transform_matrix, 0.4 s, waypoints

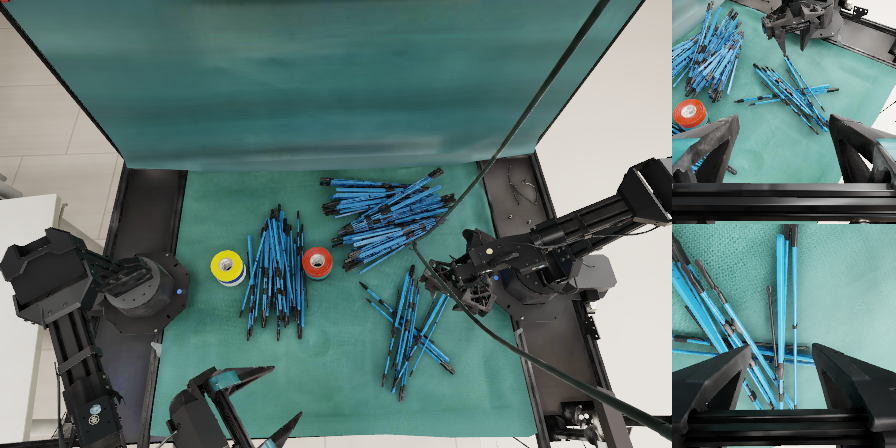R -65 -238 100, -8 7 -99, -57 -82 -1, 42. L -258 96 365, 49 -76 -43, -84 -55 1, 70. Camera -287 19 980, 43 -2 -90, -4 -100 0
right matrix: 0.817 -0.572 -0.079 -0.065 -0.568 -0.820 0.070 -0.238 -0.104 -0.012 -0.994 0.100; gripper: 0.042
left matrix: 0.247 -0.838 0.487 -0.258 -0.358 -0.545 -0.758 0.096 0.901 0.013 -0.434 0.365; gripper: 0.070

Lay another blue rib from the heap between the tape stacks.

right matrix: 0.819 -0.570 -0.070 -0.065 -0.569 -0.822 0.036 -0.243 -0.078 0.010 -0.997 0.093; gripper: 0.043
left matrix: 0.246 -0.838 0.487 -0.258 -0.359 -0.546 -0.757 0.096 0.900 0.011 -0.435 0.365
